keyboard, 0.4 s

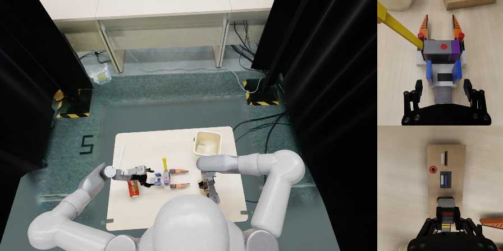R 82 1210 239, 5 98 -17, -96 0 -29, 20. L -233 1208 290, 76 64 7, 9 0 -100, 68. Camera 1299, -1 89 46, 100 2 0

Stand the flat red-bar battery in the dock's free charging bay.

R> a1 f5 x20
